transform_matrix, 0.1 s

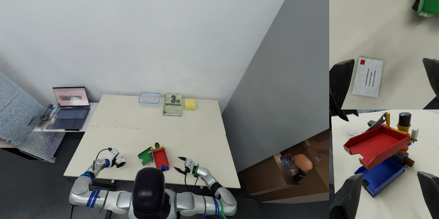R 221 -119 127, 41 87 -26, 90 -43 0, 60. L 251 261 93, 47 -45 -76, -65 -76 5, 79. Camera -48 -63 1021, 62 3 -79, 2 -100 -2
right matrix: 0.111 0.904 0.414 0.221 0.236 -0.428 0.872 -0.119 0.965 0.001 -0.261 0.127; gripper: 0.060
left matrix: 0.598 -0.646 0.475 0.251 -0.463 -0.762 -0.452 0.261 0.654 0.051 -0.755 0.093; gripper: 0.079

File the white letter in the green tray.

right matrix: 0.112 0.904 0.414 0.221 0.237 -0.428 0.872 -0.119 0.965 0.000 -0.262 0.127
left matrix: 0.596 -0.688 0.413 0.242 -0.549 -0.725 -0.416 0.297 0.586 0.021 -0.810 0.078; gripper: 0.080
